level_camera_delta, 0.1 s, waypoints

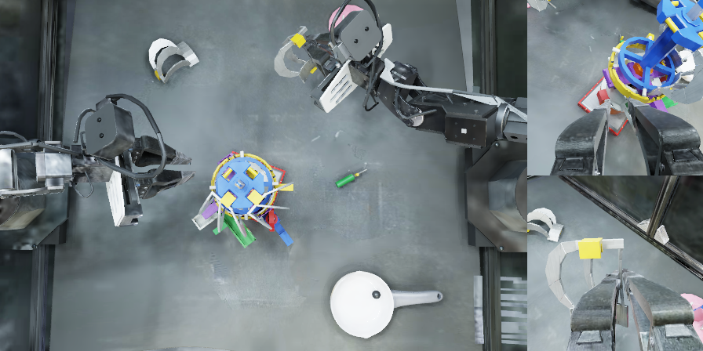R 73 587 250, -65 44 62, 67 -6 74, 2. L -112 531 42, 84 54 8, 29 -33 -90, 14. Camera 721, 0 100 6, 100 0 0

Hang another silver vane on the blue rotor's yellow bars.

R424462485523468497498 L506505561509482484501
